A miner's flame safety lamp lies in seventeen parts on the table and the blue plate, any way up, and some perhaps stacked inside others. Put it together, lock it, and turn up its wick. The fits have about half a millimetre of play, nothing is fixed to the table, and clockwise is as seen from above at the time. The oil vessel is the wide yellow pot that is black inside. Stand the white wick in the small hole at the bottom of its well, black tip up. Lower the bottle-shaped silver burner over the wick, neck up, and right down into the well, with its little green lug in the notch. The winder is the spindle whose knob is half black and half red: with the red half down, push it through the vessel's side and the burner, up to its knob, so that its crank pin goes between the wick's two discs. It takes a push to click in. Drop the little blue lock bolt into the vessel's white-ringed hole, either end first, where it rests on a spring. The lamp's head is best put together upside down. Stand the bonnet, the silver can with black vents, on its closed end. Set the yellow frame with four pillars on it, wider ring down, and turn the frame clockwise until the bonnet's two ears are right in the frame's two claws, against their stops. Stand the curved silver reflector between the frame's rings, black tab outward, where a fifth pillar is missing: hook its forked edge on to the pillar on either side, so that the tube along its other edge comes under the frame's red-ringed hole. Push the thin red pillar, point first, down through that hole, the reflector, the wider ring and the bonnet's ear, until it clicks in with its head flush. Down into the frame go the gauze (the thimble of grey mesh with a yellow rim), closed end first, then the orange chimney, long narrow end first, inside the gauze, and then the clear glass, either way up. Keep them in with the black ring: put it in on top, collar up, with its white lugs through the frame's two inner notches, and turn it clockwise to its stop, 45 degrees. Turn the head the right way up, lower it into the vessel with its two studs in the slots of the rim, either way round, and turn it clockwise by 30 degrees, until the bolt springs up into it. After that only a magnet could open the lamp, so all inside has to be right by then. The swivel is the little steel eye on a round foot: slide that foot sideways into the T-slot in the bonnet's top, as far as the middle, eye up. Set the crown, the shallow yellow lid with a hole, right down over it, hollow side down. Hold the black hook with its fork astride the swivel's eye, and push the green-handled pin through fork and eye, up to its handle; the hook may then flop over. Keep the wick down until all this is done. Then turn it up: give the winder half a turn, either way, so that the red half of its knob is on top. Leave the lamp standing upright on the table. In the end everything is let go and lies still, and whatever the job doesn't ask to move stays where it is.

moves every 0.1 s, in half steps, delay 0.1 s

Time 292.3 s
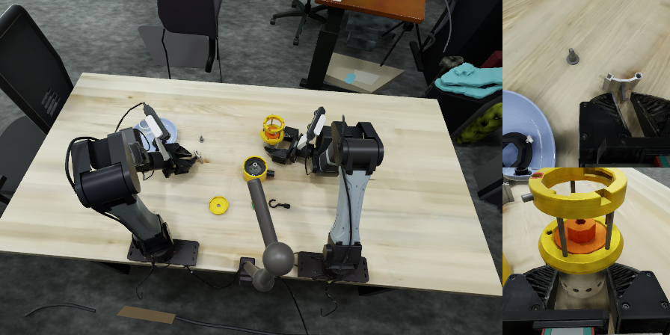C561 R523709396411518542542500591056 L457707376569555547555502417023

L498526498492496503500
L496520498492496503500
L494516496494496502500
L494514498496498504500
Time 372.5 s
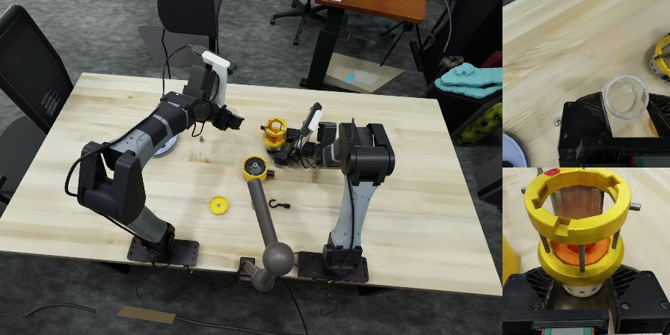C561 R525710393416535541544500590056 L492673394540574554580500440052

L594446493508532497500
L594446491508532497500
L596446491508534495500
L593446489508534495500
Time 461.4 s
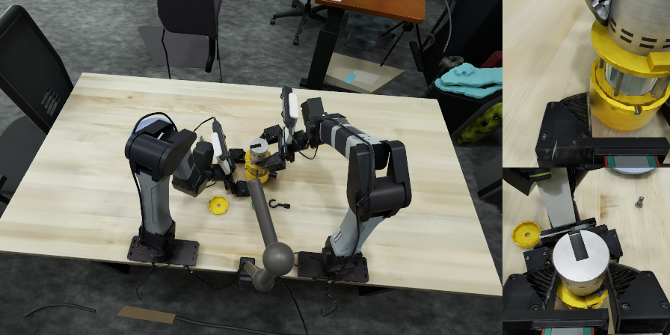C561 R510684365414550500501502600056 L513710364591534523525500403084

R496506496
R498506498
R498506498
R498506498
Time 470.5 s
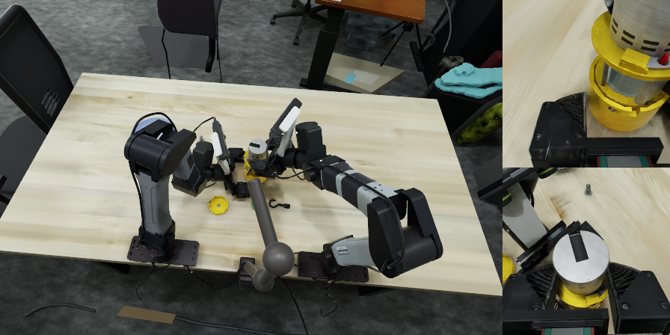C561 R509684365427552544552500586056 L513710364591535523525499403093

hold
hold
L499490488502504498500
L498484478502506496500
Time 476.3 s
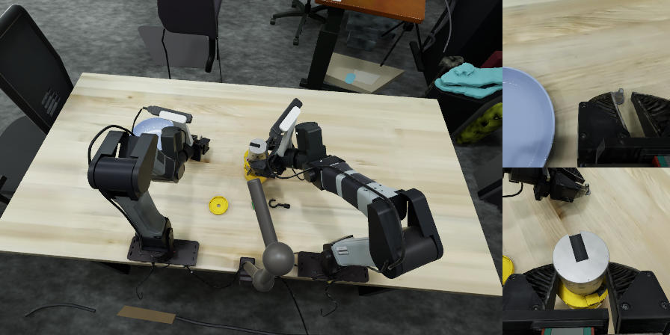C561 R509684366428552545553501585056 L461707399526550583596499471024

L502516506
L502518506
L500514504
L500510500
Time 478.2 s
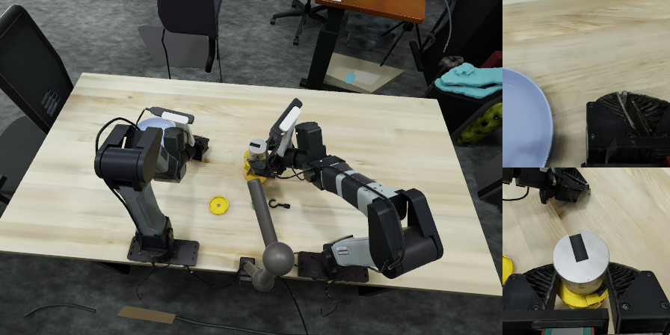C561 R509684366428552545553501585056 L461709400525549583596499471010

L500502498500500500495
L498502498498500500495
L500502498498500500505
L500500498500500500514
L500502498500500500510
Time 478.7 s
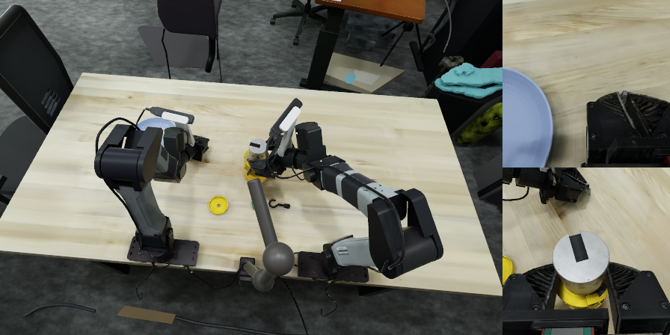C561 R509684366428552545553501585056 L461710400525550583596499471011

L500502498500500500505
hold
L500498500
L498494502502500500500
L500494502
L500494502
L500494502
L500494502
L500494502
L500494502
L500494502
L502494502
L500494502
L500494502
L500496502
L500496502
L500496502
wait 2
L500498502502500500495
L500498502502500500495
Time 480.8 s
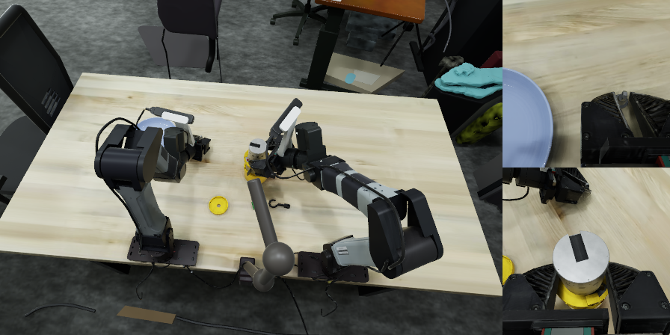C561 R509684366428552545553501585056 L461709401525549583596499471018

L500500500500500500492
L500504498498500500493
L500504498498500500494
L500502498498500500495
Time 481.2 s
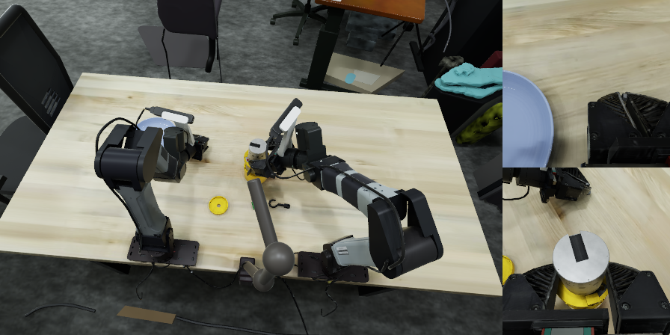C561 R509684366428552545553501585056 L461709401525548584596500471007

L500502498498500500495
hold
hold
L504486502504504500505
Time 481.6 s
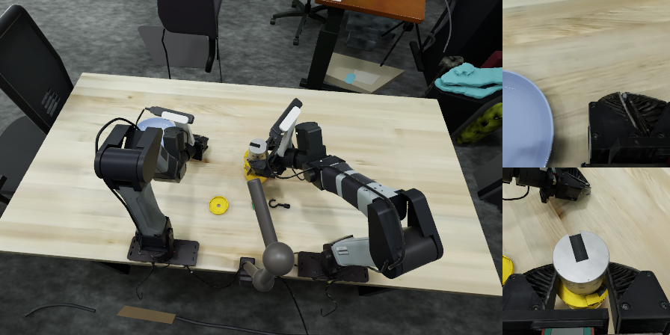C561 R509684366428552545553501585056 L461709401525548584596500471006

L510472503508506499500
L518446495508508499500
L523424488506512500500
L538426469506518498500
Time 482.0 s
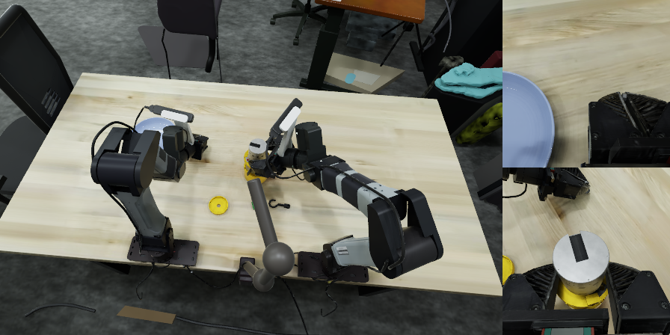C561 R510684366428552545553501585056 L461706400526549583596500471006

L555438456506524498500
L562460443500526498500
L574448440500530498500
L582418448506532498500
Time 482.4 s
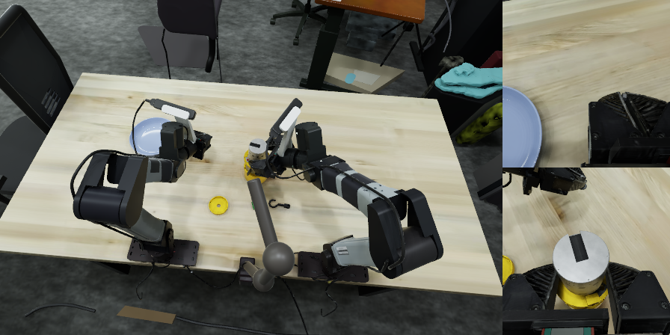C561 R510684366428552545553501585056 L468696393534549580592500462006

L590398447512536495500
L592390449514536495500
L590390449512536495500
L590396445510536495500
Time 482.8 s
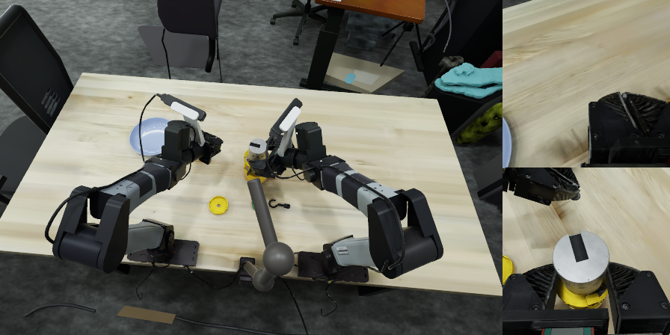C561 R510684366428552545553501585056 L481685382547550573584499446006

L588396443510536493500
L588396441507534491500
L569424461506524494500
L551450482506514494500
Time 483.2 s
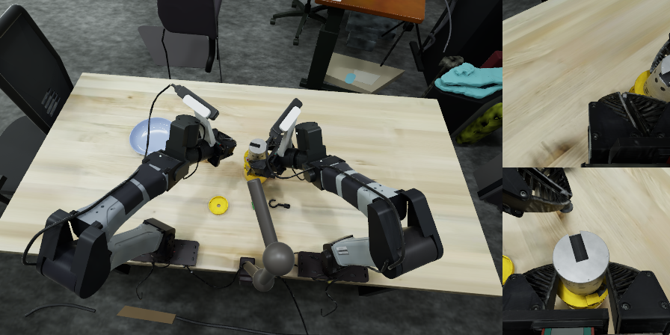C561 R510684366428552545553501585056 L494672371560549563573499432006

L534476495500506496500
L526488500
L524488504
L522488504498498500500
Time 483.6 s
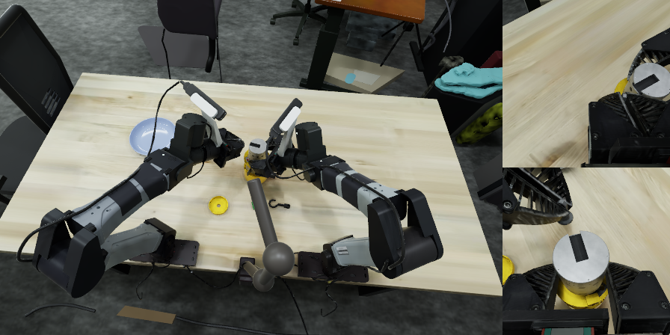C561 R510684366428552545553501585056 L499669368564548560569499427006

L521486506
L517484509
L511486511
L507486512
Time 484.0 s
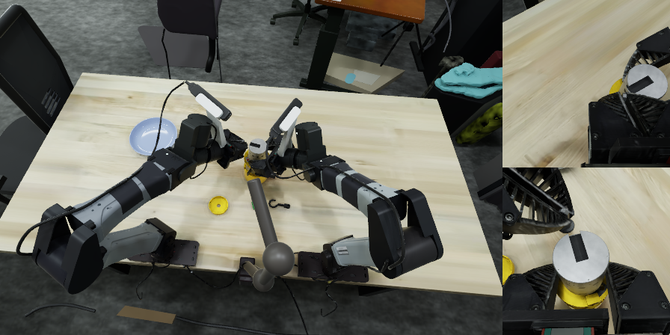C561 R510684366428552545553501585056 L501670367564550559569499427006

L507484512
L509484509
L509484509
L507488508
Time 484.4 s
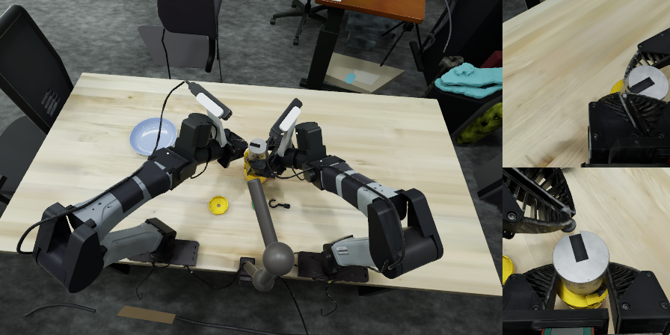C561 R510684366428552545553501585056 L502669368563549560569499428006

L504492506
L502494504
L502496502
hold
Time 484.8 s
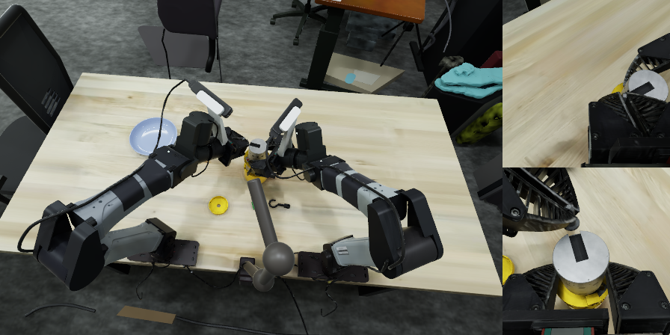C561 R510684366428552545553501585056 L502668369563549560570498428006

hold
hold
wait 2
L504498498
L508496497502502498500
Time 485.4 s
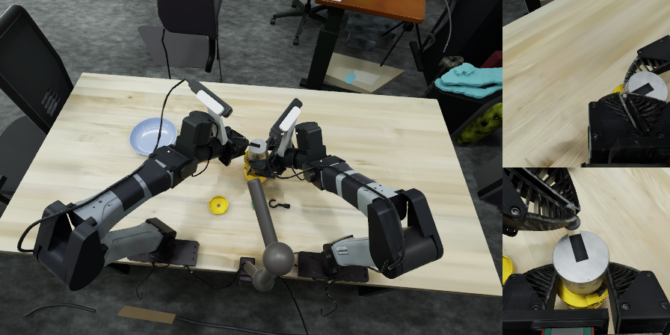C561 R510684366428552545553501585056 L502668369563549560570498428006

L512496495502504498500
L512498495
L512504493498504500500
L512504495
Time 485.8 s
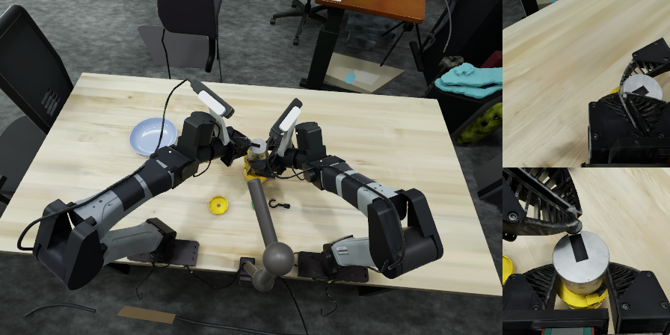C561 R510684366428552545553501585056 L504667368565548559568498427006

L510502497498502498500
L512502495498504498500
L512502495
L514504493
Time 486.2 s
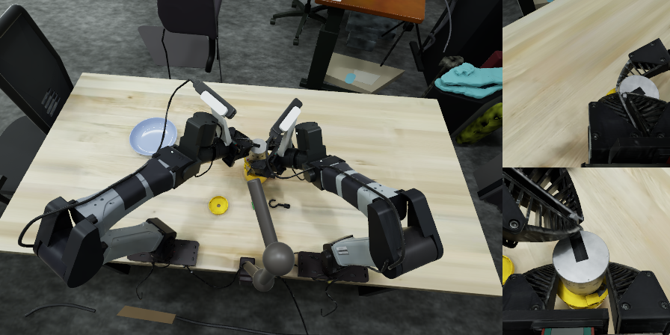C561 R510684366428553545553501585056 L506667368566548559568498426006

L512504493
L510504493
L510504493498506498500
L510504493498506498500
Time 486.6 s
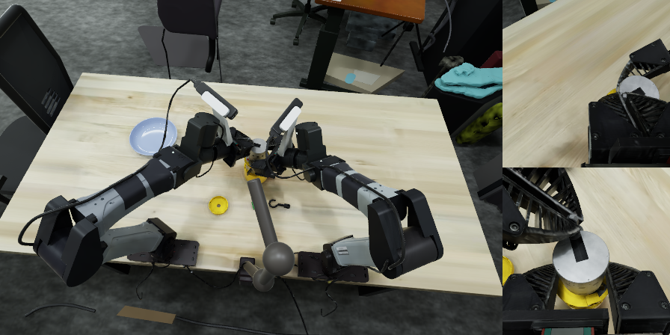C561 R510684366428553545554501584056 L506667368565547560568498427006

L510504493498506498500
L510504493498506498500
L510504493498506498500
L509504491498506498500
L509504491498506498500
L509504491498506498500
L509504491498506498500
L508504493
L508504493
L506504494
L496504498
L494504500
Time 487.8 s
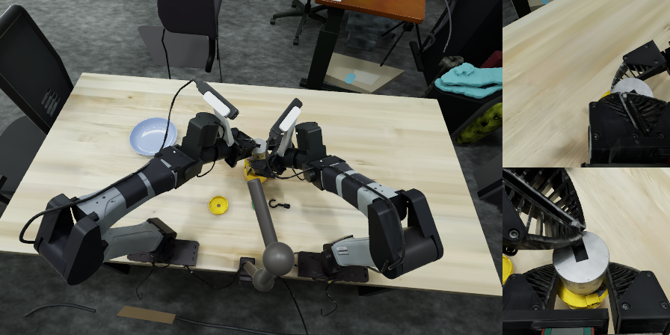C561 R510684366428553545553500585056 L508667367567547557566497425005

L494504500
L496504500
L496504500
L496504500
L496504500
L496504500
L496504500
L496504500
L496504500
L502504498
L510502497
L516502495
L520502495
L522502494
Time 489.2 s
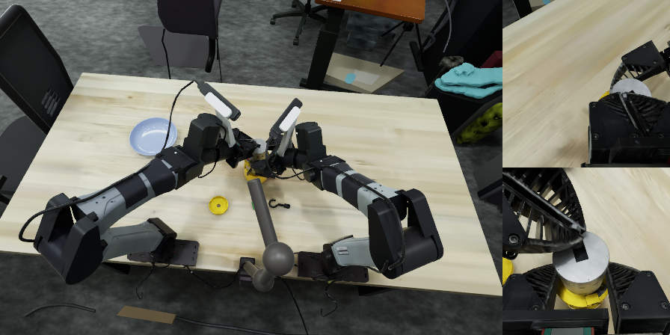C561 R510684366428553545553500585056 L509667367567547558566498425005

L526500494
L522500494
L524500494
L526500494
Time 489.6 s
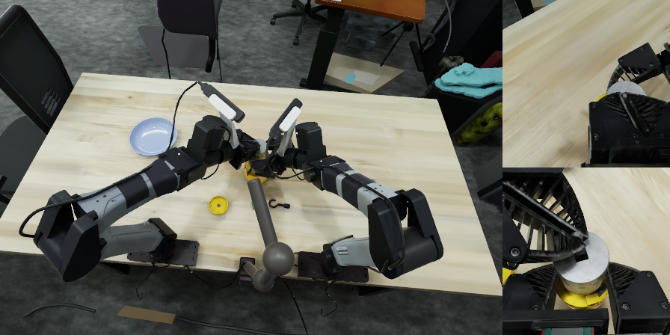C561 R510684366428553545553500585056 L510667366566547559567499426005

L526500494
L520500497
L514500497
L514500497
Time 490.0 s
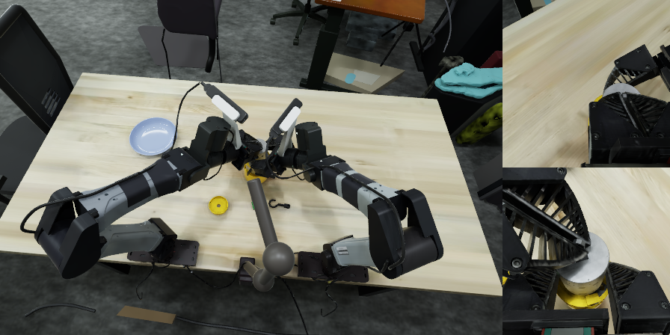C561 R510684366428553545553500585056 L512667365566547559567499426005

L514500497
L512500497
L510500499
L506500500
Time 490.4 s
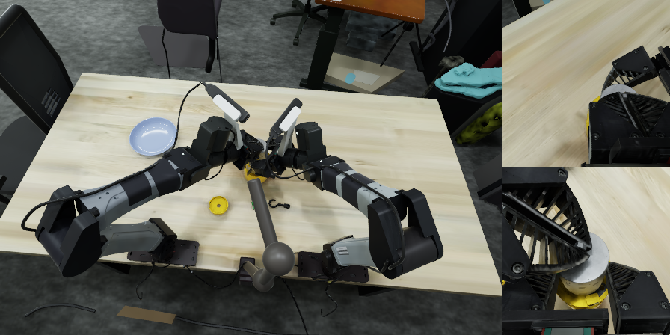C561 R510684366428553545553500585056 L513667365566547558567498426005

L506500500
L506500498
L504500498
L504500498498502500524
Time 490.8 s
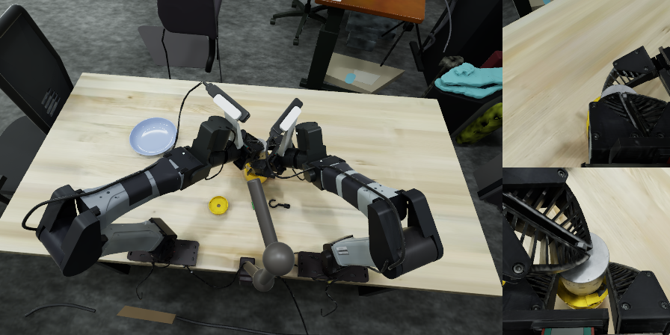C561 R510684366428553545553501584056 L513667366566547559567498426005

L504500498498502500524
L502496500500500498514
L502490500
L500492500
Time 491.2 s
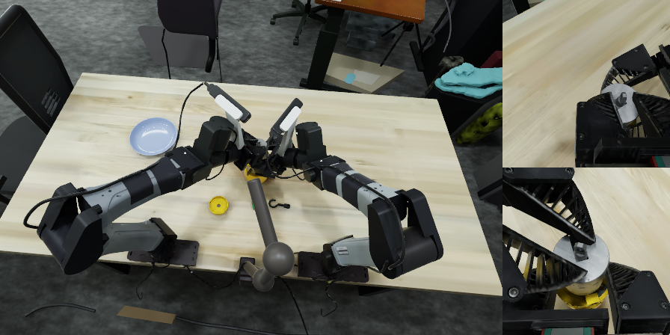C561 R510684366428553545553501585056 L514668365566548557567497426028

L500492500
L500492500
L500492500
L500492500
L500492500
L500492500
L500494500
L500496502
L498496502
L498498504
L498498504
L498498502
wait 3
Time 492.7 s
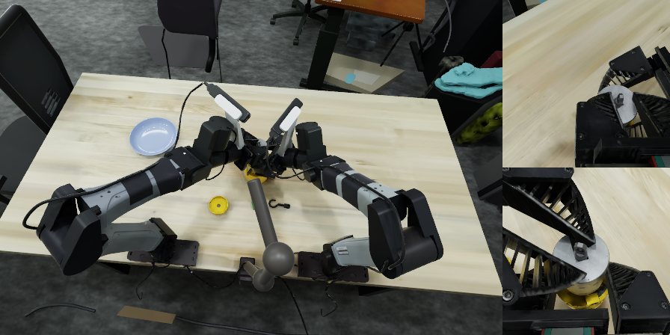C561 R510684366428553545553500585056 L514667365567547557566497425028

hold
R500502500500500500524
R500502500500500500524
R500502500500500500520
hold
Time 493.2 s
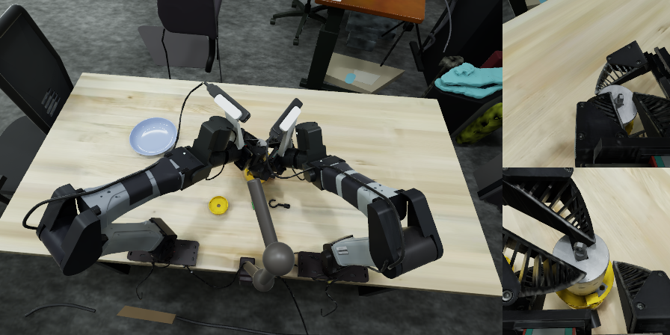C561 R510684366428553545553501585079 L514667365567547557566497425028

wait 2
L488504501
L476508498500496502500
R514492495500502500500 L474494496504496498500
R529482490498504500500 L473490494504496498500
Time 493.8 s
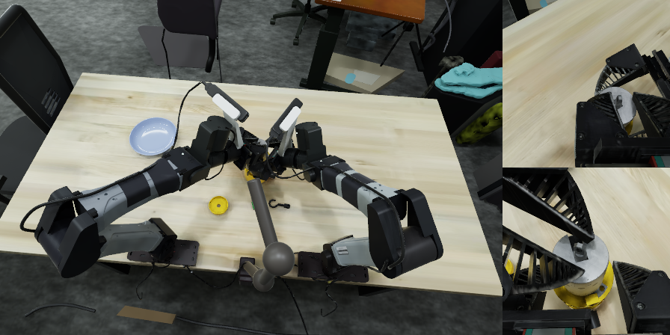C561 R510684366428553545553500585079 L514664364568545558566497425028

R541456485502508502500 L471498482500498500500
R547426486510510503500 L470506468
R547410486514508505500 L469506462496500504500
R545414481512506503500 L459532457489496511500
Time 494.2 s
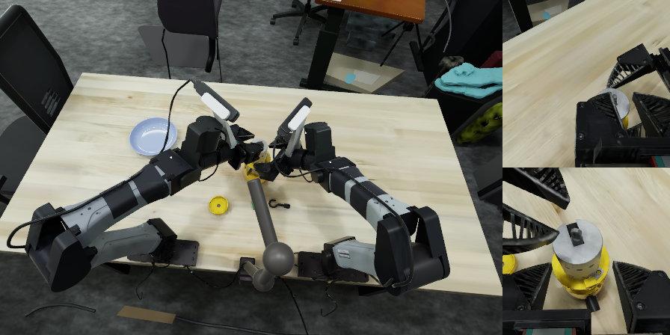C561 R516680363430554547557502582079 L510658361569540560567497425028

R543412481512502503500 L450560452481494519500
R539408481514498503500 L448576454476492524500
R521406492512498503500 L447582456476492526540
R506408502508496503500 L446584454474490526540
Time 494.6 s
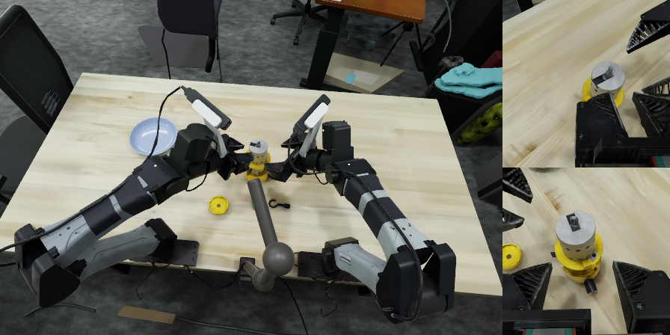C561 R524672358432554549560503580079 L502661353564550558568497427038

R499412508504496502500 L446580454476490526532
R496416504502496502500 L447584458476490524514
R494422500 L447590460478490524507
R492424497502496502500 L449596460476490524500
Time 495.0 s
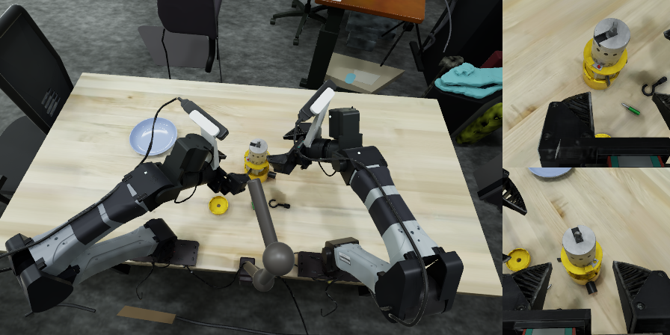C561 R524661358431555547558504581079 L495669345556563554571497430080

R480440505506498502500 L451602458476492526500
R471456516508500501500 L451602460476492526500
R463472521508502499500 L449604458476492526500
R477478518506506500500 L449602460478490526500
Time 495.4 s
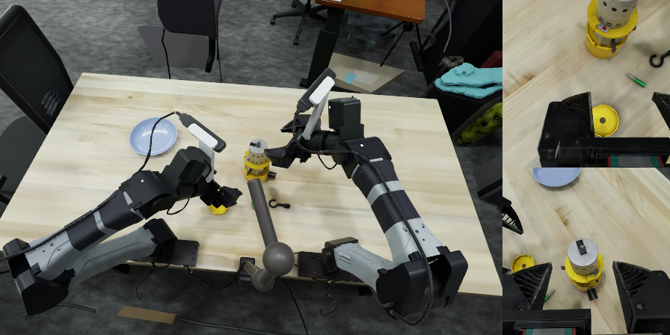C561 R520654359430554546556502583079 L488680339548573549573497432080

R493478513504508500500 L451594462480492522500
R501478510502506502500 L455584467481492519500
R501478508 L460574471483492519500
R500478506 L466566472485494517500
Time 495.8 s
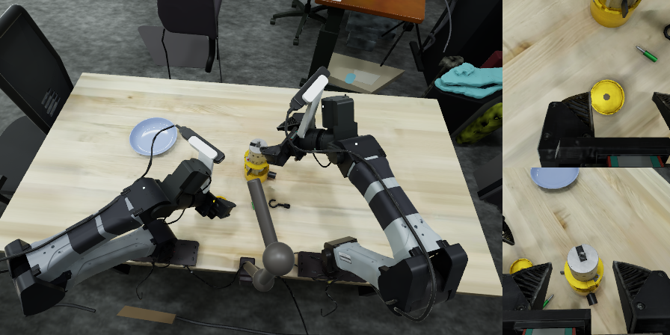C561 R519655360431554547557502582079 L483689334541580544576498435080

R500476504 L473562482487494515500
R500480504 L479558490489496513500
R500488502 L483556491489496513500
R500494500 L485554493491498513500
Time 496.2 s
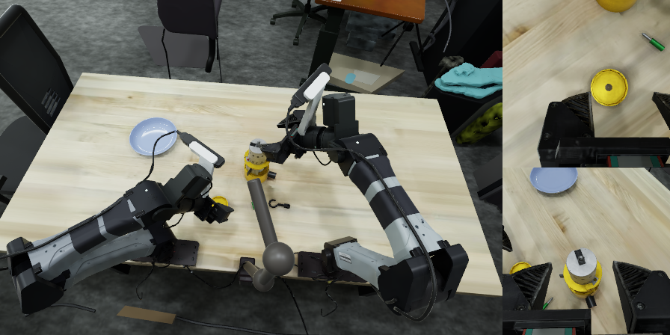C561 R518652361431553549558501582079 L481694332538582542577498436080

L485556493491496513500
L483554493491498513500
L483554493491498513500
L483546493491498513500
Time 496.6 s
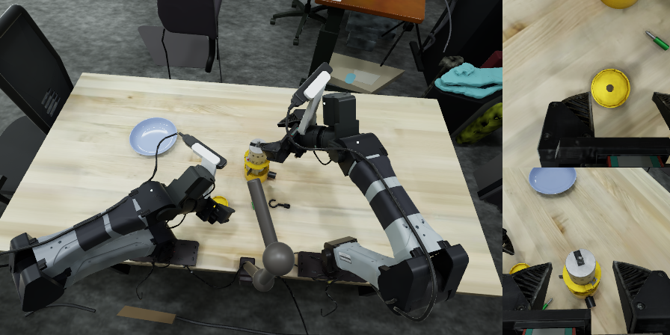C561 R519652361431553549558501581079 L481697332537583541577498436080

L483540491493498511500
L483536491493498511500
L483536493493498509500
L483534493493498511500
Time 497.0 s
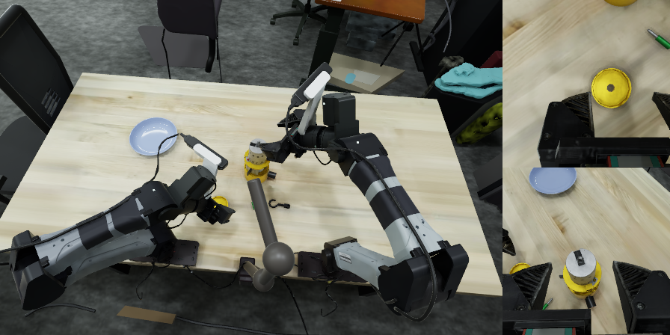C561 R519652361431553549558501581079 L481698332536584541577498436080

L483534491493498511500
L485528491495500508500
L490518495
L494508498
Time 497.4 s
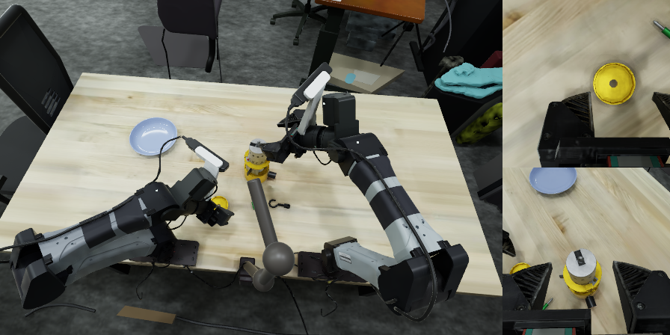C561 R519652361431553549558501581079 L480702331533586539577499436080

hold
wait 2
L500518504
L505532508
L502536506
